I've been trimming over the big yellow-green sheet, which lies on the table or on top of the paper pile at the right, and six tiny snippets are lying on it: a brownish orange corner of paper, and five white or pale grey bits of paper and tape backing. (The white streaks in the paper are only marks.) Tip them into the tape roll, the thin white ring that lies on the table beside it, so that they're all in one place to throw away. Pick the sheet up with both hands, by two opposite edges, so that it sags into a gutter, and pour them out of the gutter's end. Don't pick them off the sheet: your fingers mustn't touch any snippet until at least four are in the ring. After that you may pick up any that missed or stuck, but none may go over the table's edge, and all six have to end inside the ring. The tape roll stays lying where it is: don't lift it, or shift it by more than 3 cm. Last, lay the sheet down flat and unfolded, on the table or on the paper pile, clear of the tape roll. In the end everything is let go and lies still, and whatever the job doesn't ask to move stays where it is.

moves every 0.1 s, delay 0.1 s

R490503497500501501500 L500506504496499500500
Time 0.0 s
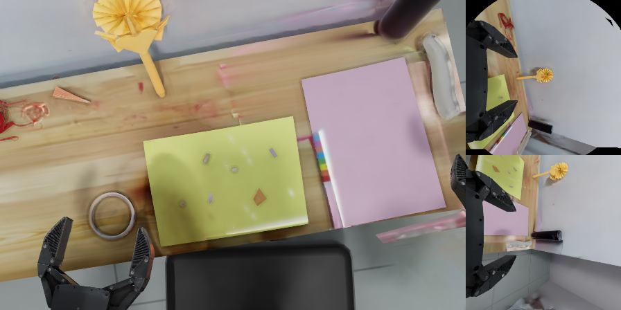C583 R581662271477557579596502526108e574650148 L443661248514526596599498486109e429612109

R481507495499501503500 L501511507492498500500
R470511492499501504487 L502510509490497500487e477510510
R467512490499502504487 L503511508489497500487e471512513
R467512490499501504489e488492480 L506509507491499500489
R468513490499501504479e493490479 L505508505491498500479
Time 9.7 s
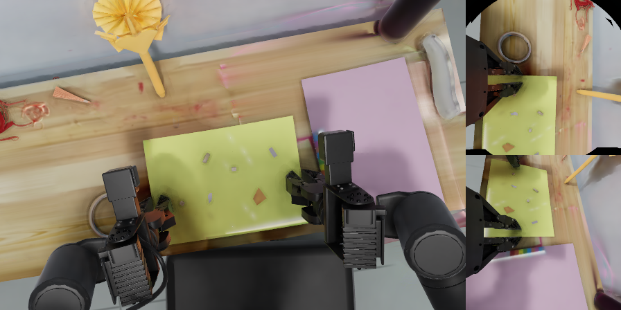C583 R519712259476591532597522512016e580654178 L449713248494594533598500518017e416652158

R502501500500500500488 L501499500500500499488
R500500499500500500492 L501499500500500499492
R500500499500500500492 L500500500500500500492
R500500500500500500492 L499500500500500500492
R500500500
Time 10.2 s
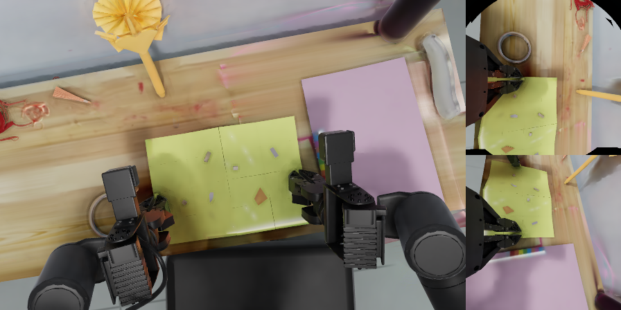C583 R519712259475591532597522512009e580654178 L449713248495594533598499518009e416652158

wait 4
R499491500 L501490500
R499481500 L502481500
R491466501 L510467504501500499492
R483456501 L517457506502500497492
R472454501501499501492 L523455507503501495492
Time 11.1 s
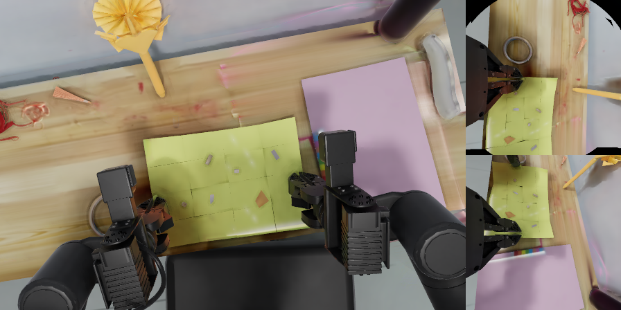C583 R517703257476592531597521512009e580654181 L452703248496595532598497520009e413651161

R467457501501498501492e516489538 L522458503502503495492e427453562
R461461502502497501492e536475558 L511463502502503495492
R465467502503495499492 L499467503502500495492
R464474502503494499492 L485474502502497496492
R466479505503495499492e499477550 L475481500503497496492e462448496
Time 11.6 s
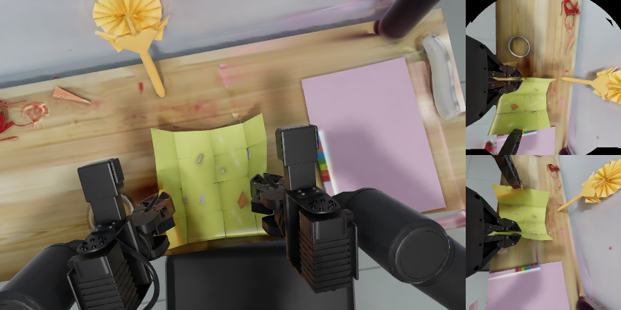C583 R500684256473591531596523515009e585648201 L457684249506593535597487519009e385632178

R471484505503496500492e494482540 L473487498502497497492e460439496
R471486506504495500492 L468489496503497499492
R466487504504495501492 L467490495504496498492
R466487503504496501492 L468492493503497500492
R466489503504496502492e483490524 L466493492504497499492e512505435
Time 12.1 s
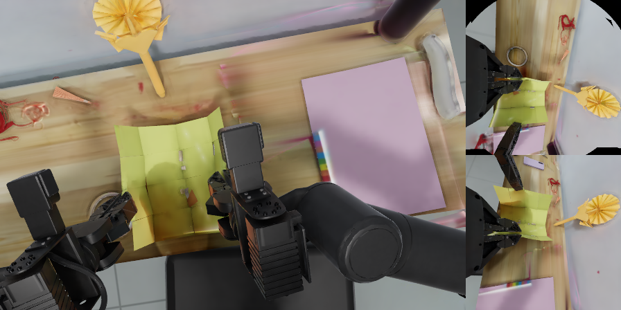C583 R484677258470590533595523523009e579642217 L444677249510590542595479523009e371607171

R465489505505495503492e483489523 L462493494505495498492e522514426
R468490505505496503492 L463493497505494498492
R466492504505496504492 L463495498506494499492
R463494504505495505492e482493514 L462497498506495499492
R466495503505495504492e485490516 L464498497505495499492
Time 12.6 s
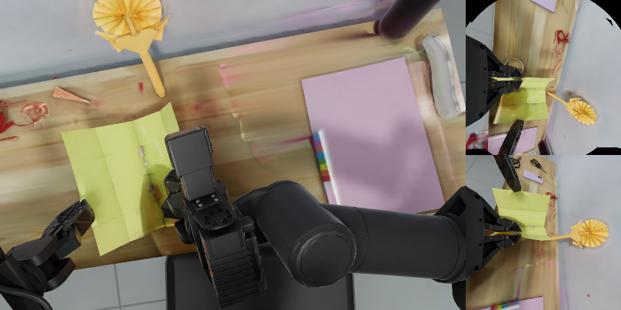C583 R467673259462585537591527531009e570639225 L428673247511585551593473526009e380609143

R467495506506495504492 L463498498506495500492
R465496505505495505492 L464499498507495500492
R469497504504496504492 L467500498506495500492
R481498503503497502492 L479501498503497500492
R484499503503497502492e494492509 L483501499502497500492
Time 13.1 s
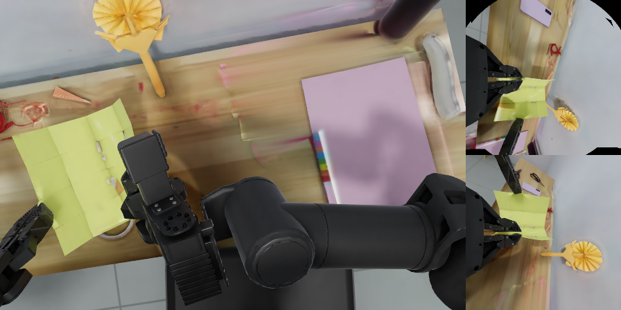C583 R451672261453579540586531540009e562637229 L412672246508579561590468529009e391608128

R483499504503497503492e494491509 L483501500503497501492
R484498503503498502492 L482501499503497501492
R487498503503498501492 L487501499503498500492
R488498502502498501492 L488501499
R491499502502499501492 L490502499
